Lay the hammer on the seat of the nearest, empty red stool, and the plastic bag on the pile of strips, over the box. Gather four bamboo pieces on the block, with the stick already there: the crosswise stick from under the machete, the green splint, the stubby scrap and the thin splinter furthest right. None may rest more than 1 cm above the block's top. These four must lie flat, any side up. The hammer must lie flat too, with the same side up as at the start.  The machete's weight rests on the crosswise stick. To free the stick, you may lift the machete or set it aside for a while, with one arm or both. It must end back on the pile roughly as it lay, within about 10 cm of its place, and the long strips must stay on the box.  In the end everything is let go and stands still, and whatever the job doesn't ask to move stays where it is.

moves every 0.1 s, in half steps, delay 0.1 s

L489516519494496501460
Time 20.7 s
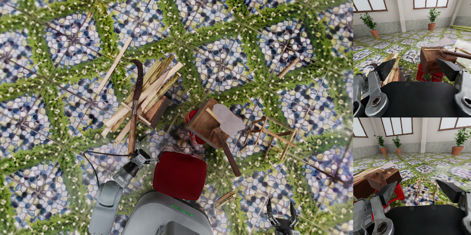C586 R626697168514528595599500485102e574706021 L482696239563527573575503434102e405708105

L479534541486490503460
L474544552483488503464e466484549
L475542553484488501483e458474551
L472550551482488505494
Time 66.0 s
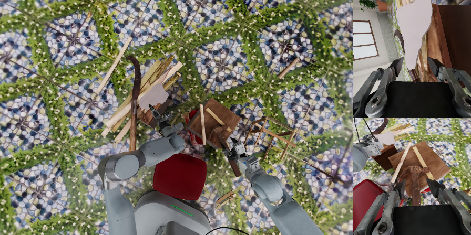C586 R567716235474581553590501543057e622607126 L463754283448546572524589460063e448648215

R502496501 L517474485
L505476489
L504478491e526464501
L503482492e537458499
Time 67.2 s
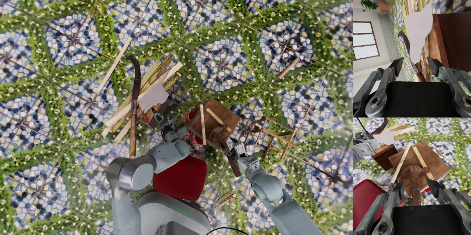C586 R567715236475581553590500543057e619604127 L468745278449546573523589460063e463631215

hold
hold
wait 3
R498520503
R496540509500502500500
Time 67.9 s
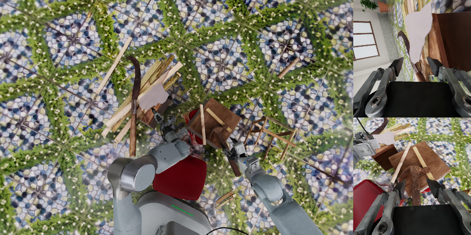C586 R567716236474581553590500543057e619605128 L468745278449546572523589460063e464630215

R495562511
R494570513498504499500
R496558509
R495542507
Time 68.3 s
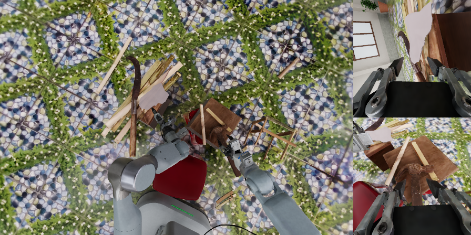C586 R566726238476581554591500541057e618610134 L468745278449546573523589460063e464630215

R499528509
R500526507
R501516503500500500460
R500508500500500500460
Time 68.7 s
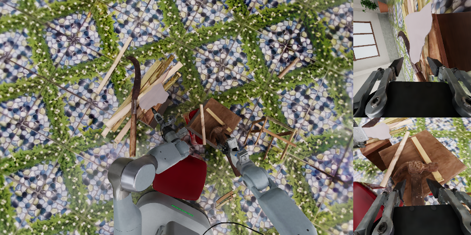C586 R565732240476581553591500541052e617613137 L468745278449546573523589460063e464630215

R500504500500500500460
R501504498500500500473
R501504498500500500474
R501504498500500500474
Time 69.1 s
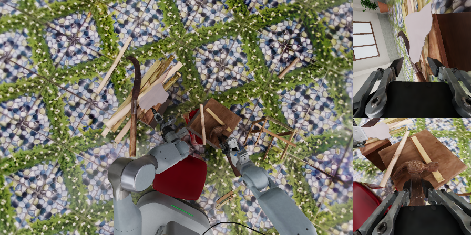C586 R565732240476581554591500541027e617614137 L468745278449546573523589460063e464630215

R501504498498500499474
R501488498
R501470498
R500448500e509480477
R499430509e509476472
R497446515506500502490
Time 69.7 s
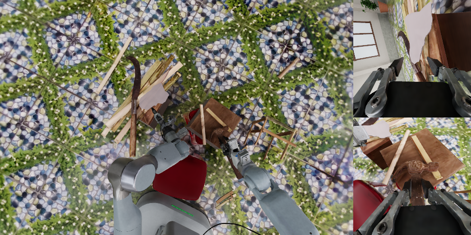C586 R566728238477583551591500541027e617612135 L468745278449546573523589460063e464630215

R495470511
R497486505
R497486508
R497486508
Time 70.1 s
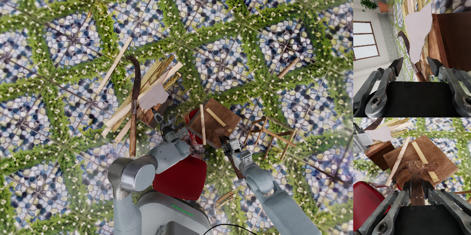C586 R565724239476582552591500541027e618610133 L468745278449546573523589460063e464630215

R497486508
R497486508
R499490504
R501496503
hold
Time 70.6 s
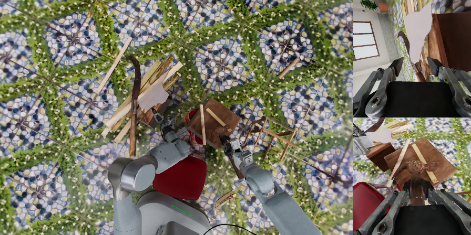C586 R565723240476581553591500541027e618610133 L468745278449546573523589460063e464630215

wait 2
R484500477
R469502454501498498490
R454506437501496496490
R452508433
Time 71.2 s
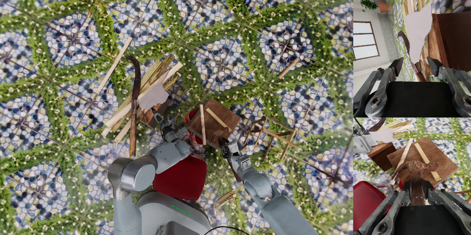C586 R562723235477581554591498541027e619609131 L468745278449546573523589460063e464630215

R452506433501496498490
R469504457
R467508456501494498490
R462508452502494497490
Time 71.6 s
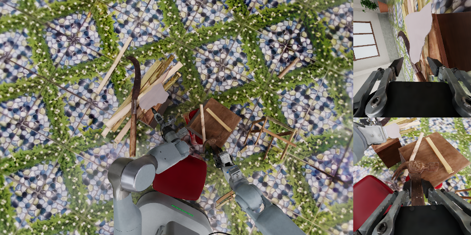C586 R554724224477581555590496543027e619607129 L468745278449546573523589460063e464630215

R451514437501492496490
R466510457e506510499
R462512459501492498490e508516503
R456518455503492499490
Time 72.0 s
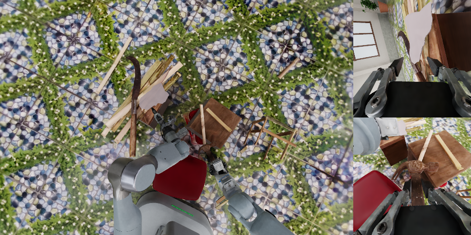C586 R547725216477580555588493546027e619607130 L468745278449546573523589460063e464630215

R442526440503488499490
R459518457501490498490
R460522463498492499490
R455528464498492499490
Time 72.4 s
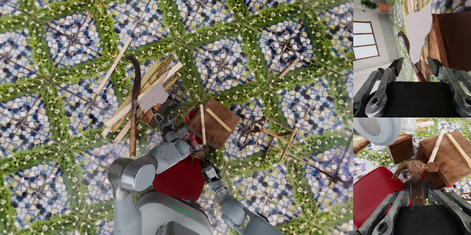C586 R539728208474579556586492551027e618609132 L468745278449546573523589460063e464630215

R438534452497490501490
R461524466497494501490
R460524470497494501490
R451530469497492501490
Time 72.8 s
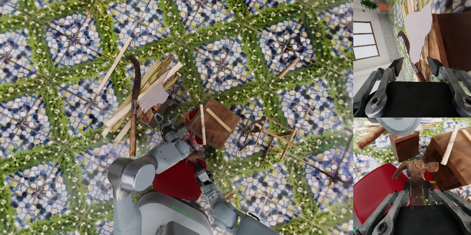C586 R530732202472579554584492554027e615613138 L468745278449546573523589460063e464630215

R436538456494490501490e487550540
R458526469497494501490e499544523
R459526472496494502490
R448532469494494501490
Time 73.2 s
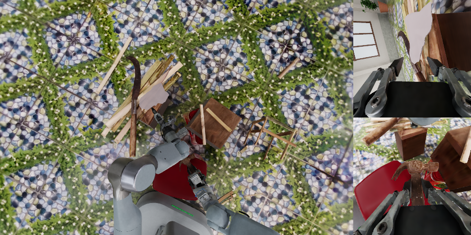C586 R521738197469580552581494558027e613620144 L468745278449546573523589460063e464630215

R437538461493492500490
R459526474496494499490e499556519
R463526477494496501490e507568515
R452532474493496503490
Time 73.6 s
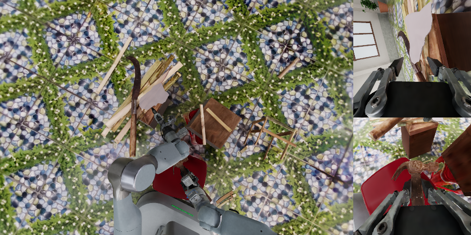C586 R512743192468582548579496561027e609628150 L468745278449546573523589460063e464630215

R436538463493492503490
R458526473494496501490e493562514
R472538481496498499490e503576507
R471556485497498501490
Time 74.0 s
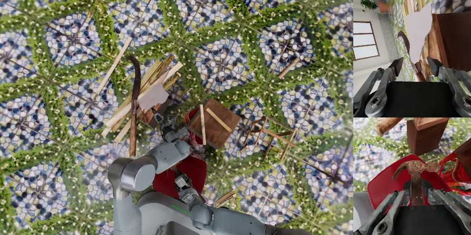C586 R503749187466583544577499563027e606639154 L468745278449546573523589460063e464630215

R475550480
R489540485e497546501
R499536494e506544495
R500526493497500501526
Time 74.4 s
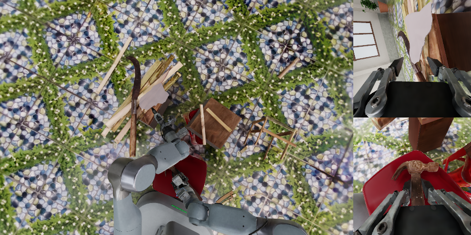C586 R499757186465583543577499564027e605649155 L468745278449546573523589460063e464630215

R500512493497498501526
R500506493498498499522
R503508492498498499507
R502508489
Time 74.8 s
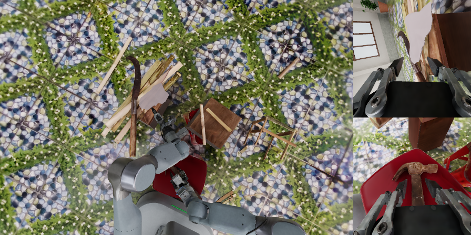C586 R499759186464583543577500564050e605652155 L468745278449546573523589460063e464630215

R502508489
R504508491
R501504491
R505480489
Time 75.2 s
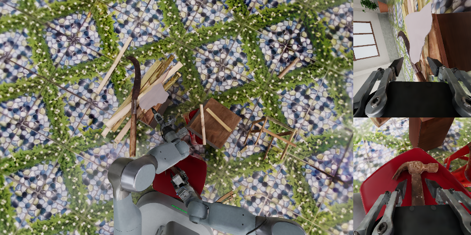C586 R499759186464583542576500564051e606651155 L468745278449546573523589460063e464630215

R510454485
R511434488
R510430485
R506456492e520488485
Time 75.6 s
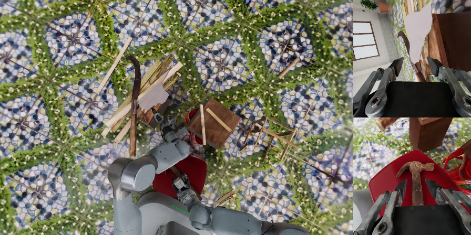C586 R502751183465584541577500564051e609647153 L468745278449546573523589460063e464630215

R499482497e510506492
hold
hold
hold
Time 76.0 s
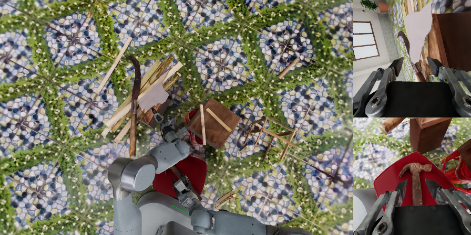C586 R502747182464584542576500565051e612645150 L468745278449546573523589460063e464630215

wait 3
R528498502499508504476 L509514494496498492494
R556494500496514509476 L519528486491496484494
R574496495495518511483 L523532484489494480488e512486496
R574494495496518512495 L524534483489494480488e515486496
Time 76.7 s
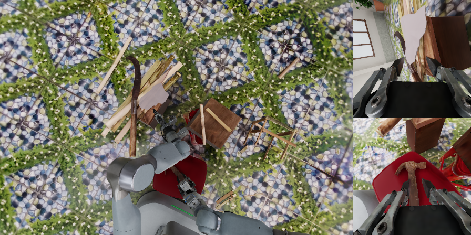C586 R509746182463582543580505559030e618645144 L471749276451553569531585457057e463630215

R573496492496518512500 L524528490490496483488
R549498495497514508500 L513520492494496488488
R546498493497514508500 L513522492495496487488
R558496489498516511500 L518534488490494483490
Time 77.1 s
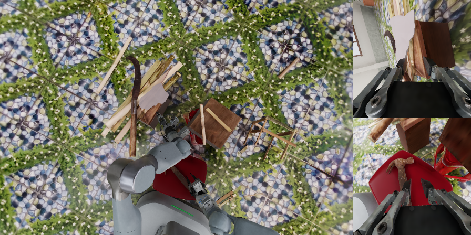C586 R522745181462581546586512550028e630644129 L475755273456563564541578452041e464629214

R576496489498520511500 L519540486488494482495
R547498491497514508500 L513524492494496488500
R547498489498514506500 L510526490493496485500
R560496483499518509500 L515536489489496480500
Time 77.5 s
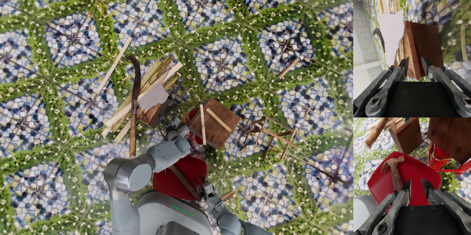C586 R533745179462579549590519539028e637643115 L478761270461571558551569449034e461630215

R574498481498524511500 L514542487489494480500e480510501
R545500487497516508500 L509526494494496488500e493506500
R543500483498514506500 L507530493494496488500
R556500475499520509500 L510544490491496482500
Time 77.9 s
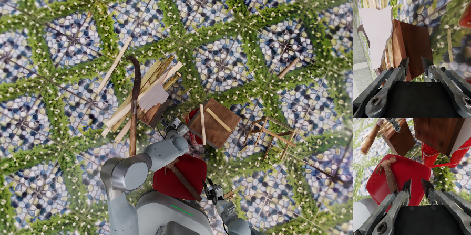C586 R545744176464577552593525527028e642642098 L481768268469579552560559446034e457632215

R569502470499524512500 L509552487488496479500
R537500482500514507500 L505530493494496488500
R538502480499516504500 L507532497494496488500
R549502468500522507500 L517550493491494482500
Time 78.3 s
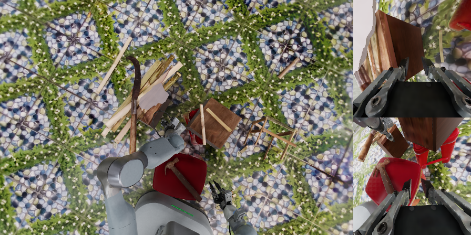C586 R555744172467575557594530515028e643643080 L483776265477586546567548444034e453636215

R559506460500526507500 L511558491489492480500e468544500
R552506456500524507500 L514562490489494480500e467550499
R551506450502526508500 L516564491488494479500
R547508450501526506500 L517562493489494480500
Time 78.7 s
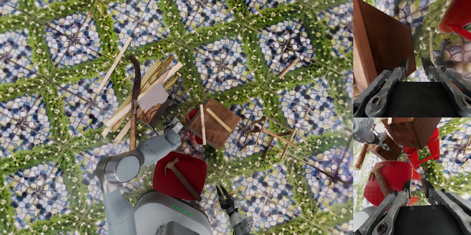C586 R567745164474574563594534499028e640644060 L487788263488592538575533443034e449644215

R540512445501526506500 L515562496491492482500
R536512440501526506500 L516566494489492480500
R536514437501526506500 L513566495489492480500e481558492
R530514436502526504500 L512564496489492480500e482560490
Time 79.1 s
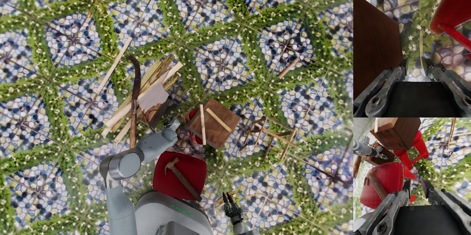C586 R576747153484572568591537482028e630645037 L492801260501596529582516444034e448653215

R527516433502526501500 L513566495489492480500
R523518431502526501500e419496410 L515564496491492482500
R511512456501514503500e436506434 L507540500495496489500
R516514460501516503500 L498514503
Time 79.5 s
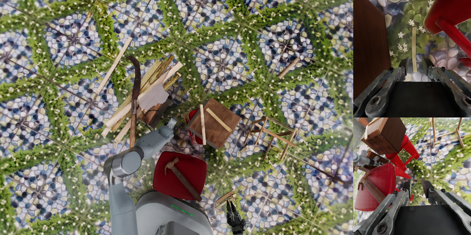C586 R582750141496571571587538468028e617644020 L496814258513597522585501448034e446663213

R529518452501522498500 L500500507
R531530431498528499500
R515518457499516502500e439502455
R520524460497516501500e436510458
